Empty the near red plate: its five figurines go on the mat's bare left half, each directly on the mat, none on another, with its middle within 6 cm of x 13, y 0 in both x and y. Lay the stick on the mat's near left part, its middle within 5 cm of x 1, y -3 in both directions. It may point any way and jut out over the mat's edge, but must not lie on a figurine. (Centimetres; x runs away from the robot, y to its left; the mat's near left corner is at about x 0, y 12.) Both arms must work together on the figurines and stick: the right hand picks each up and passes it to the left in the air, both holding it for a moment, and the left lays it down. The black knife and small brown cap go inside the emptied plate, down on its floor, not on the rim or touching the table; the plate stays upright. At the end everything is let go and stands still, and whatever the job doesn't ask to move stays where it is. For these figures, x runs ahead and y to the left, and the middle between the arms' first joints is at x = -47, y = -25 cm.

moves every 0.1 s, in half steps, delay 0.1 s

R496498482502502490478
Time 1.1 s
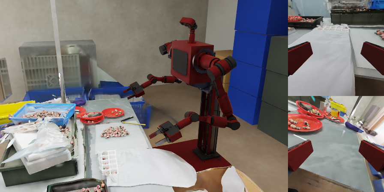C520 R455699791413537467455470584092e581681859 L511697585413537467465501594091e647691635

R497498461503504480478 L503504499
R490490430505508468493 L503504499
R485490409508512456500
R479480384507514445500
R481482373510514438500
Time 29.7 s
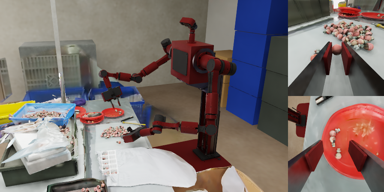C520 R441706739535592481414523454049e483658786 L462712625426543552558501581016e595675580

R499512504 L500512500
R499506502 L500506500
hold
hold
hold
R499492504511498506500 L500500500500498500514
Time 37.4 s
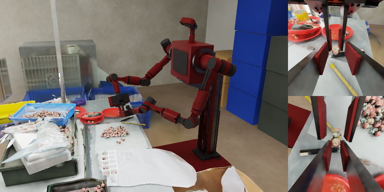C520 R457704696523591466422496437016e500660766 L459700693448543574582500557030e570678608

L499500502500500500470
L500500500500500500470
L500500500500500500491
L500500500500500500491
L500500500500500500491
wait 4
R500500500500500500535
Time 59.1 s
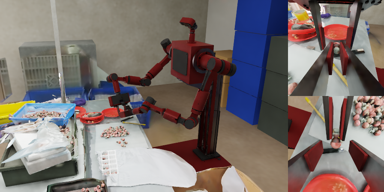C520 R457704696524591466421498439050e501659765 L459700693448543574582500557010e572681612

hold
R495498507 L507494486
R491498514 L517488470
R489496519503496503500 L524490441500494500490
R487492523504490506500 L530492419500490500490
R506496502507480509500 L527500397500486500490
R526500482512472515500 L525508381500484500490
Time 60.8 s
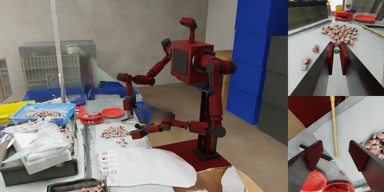C520 R473704686502600499473499404050e508653752 L475706622426542552558501581010e608679583

R506516496503494503500 L495536502
R502522501 L497526501
R499518504 L500518500
R499512504 L500514500
R499506502 L500508500
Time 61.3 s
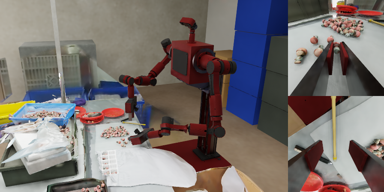C520 R474708685500600501477501403050e511653750 L474713621426543552558500582010e607680584

hold
hold
hold
R498508499500500500474 L500500500499500502514
R499514497500500500474 L500500500499500502514
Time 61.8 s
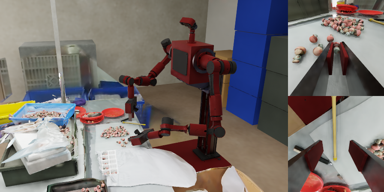C520 R473708685500600501477501403042e511654750 L474714621426542552558501582015e607680584

R498520499500500500491 L500500500500500500505
R497524501
R497522501 L509488493
R499518502 L518478485
R498520506 L520458486
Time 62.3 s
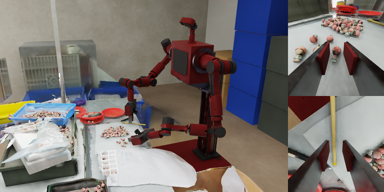C520 R473714685500600501477501403025e512655751 L475713621426542552557500582025e608680583

R498522506 L517442489
R499518504 L510450491
R499514504 L507464494
R499508502 L503482499
Re510502497 L500494500
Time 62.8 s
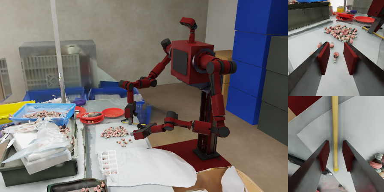C520 R472718686500600501477501403025e512656752 L478702619426542552557500582025e612677579

Re510502497
hold
hold
hold
R500498500500500500475
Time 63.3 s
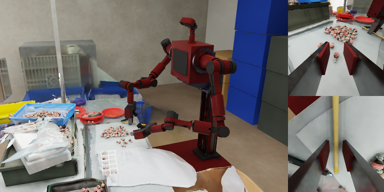C520 R472718686500600501477501403025e513656752 L478702619426542552557500582025e612677579

R500498500500500500475
R500500500500500500490
R500500500500500500490
R500500500500500500490
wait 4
R500492500 L495498519500502500507
R500484500 L492494538500504500507
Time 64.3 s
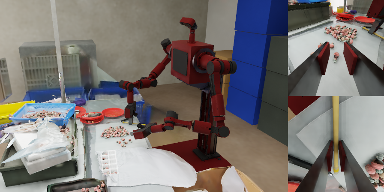C520 R472718686500600501477501403011e513656752 L478702619426542552558500582027e611678580

R500472500 L485486569500510500500
R500464500 L477484592500514500500
R492458505499508502490 L472480611500516500500
R486452510500514500490 L470476623500518500500
R473466520500530500490 L469474629500518500500
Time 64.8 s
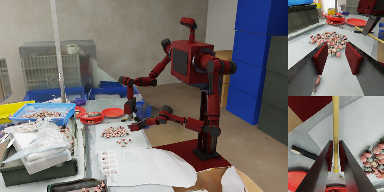C520 R472709687500600501473500404011e512655751 L473698642432543560567500575031e600680587

R461484530500542500490 L469476625500516500500
R458490533500544500490 L468476627499518502500
R456488533500544500490 L471476626499518502500
R462490529500538500490 L474478612500516500500
R468492524500534500490 L477478598502514501500
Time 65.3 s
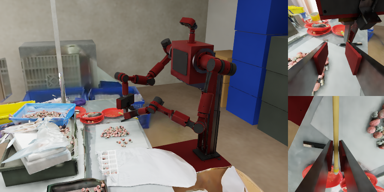C520 R462705694500600501440500420011e508654753 L466692675443542570578500563031e582681601

R482496515500520500490 L485488552500506500500
R494498504e506500496 L495496513
hold
hold
hold
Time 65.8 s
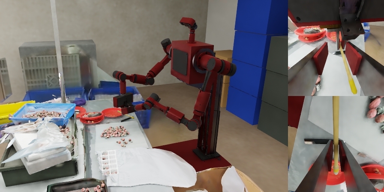C520 R458704697500600501430500428011e507653754 L463690685446543573580500560031e575680607

hold
R490496509500512500490
R480494518499524502490
R478494520499524502490 L497504509502502501500
R481496516500520500490 L493508519
R488498510500512500490 L492510527500502500500
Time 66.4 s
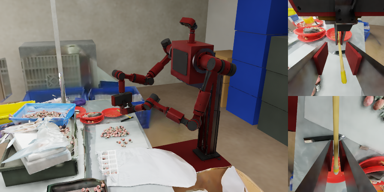C520 R455703700499600500421499439011e506654754 L463691685446542573581500559031e574680607

R494498504 L491510531500504500500
L492508523
L494504515
L497502508
hold
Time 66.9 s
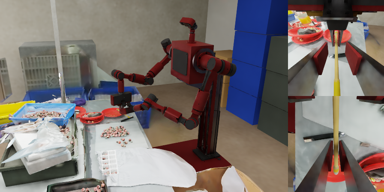C520 R454702701499600500419499442011e505654755 L461693691448542574582500558031e572680610

hold
hold
L497510501
L497520503
L495524507
L492526510
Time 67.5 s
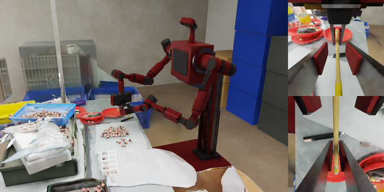C520 R454702701499600500419499442011e505654755 L460696691448542574582500558031e572680611

L495520509
L498516506
L499508504
hold
hold
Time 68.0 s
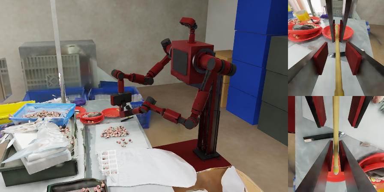C520 R454702701499600500419499442011e505654755 L459700693448542574582500558031e571680613

hold
hold
L502500501500500500469
L504500501500500500469
L504500501502500501491
L503500499500500500491
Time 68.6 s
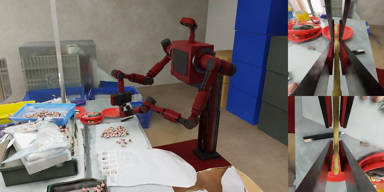C520 R454702701499600500418499442011e505654755 L459700693448542574582500558010e572681613

L501500498500502500491
hold
hold
hold
hold
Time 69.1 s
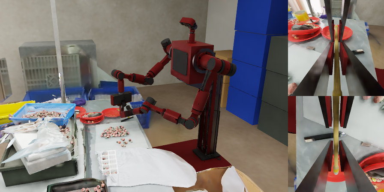C520 R454702701499600501418500443011e505654755 L460700693448542575582500557010e572681613

hold
R500500500500500500540
R500500500500500500540
R500500500500500500522
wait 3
R494496511500502500500 L509494486
R485492522500504500500 L519488473
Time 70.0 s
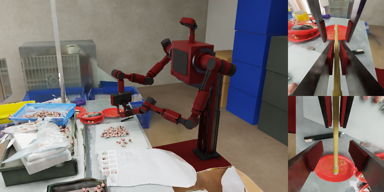C520 R454702701499600500418499443050e505654755 L460699693448542575582500557010e573680611

R492494521500522500500 L531490445
R501498513500540500500 L540492425500502500491
R514502503500552500500 L548502405498504499491
R522504498500562500500 L552510393498506499491
R525504496498564499500 L554514388500506500491
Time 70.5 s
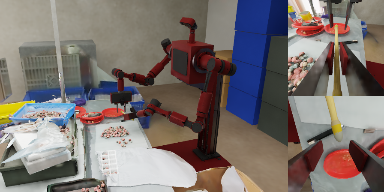C520 R453701705498600500404499473050e507655755 L470698675450542576584500555010e581679597

R523506496498564499500 L555512386500506500491
R523506496501564498500 L553512390501506498491
R525504496501566498500 L552512389501504498491
R523504496500562500500 L551512391500504500491e550484457
R521506495500558500500 L551514391501506498491e545484463
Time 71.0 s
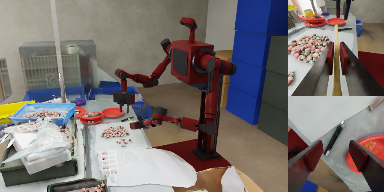C520 R460702704500600501406499535050e516656751 L484700645454541579587501550010e595674579

R518504496500550500500 L539528416
R516502497500542500500 L529542438500502500491
R513508500500534500500 L517548472
R510514502500526500500 L501546496
R506520502500512500500 L498536506
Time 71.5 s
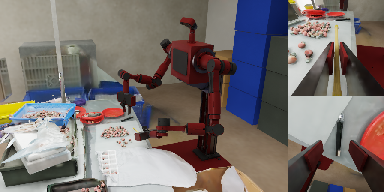C520 R464704704499600501429499570050e522656749 L491710628456542580588501547010e601673575

R500522504 L499526502
R499518504 L500518500
R499514504 L499514502
R499506502 L499506502
hold
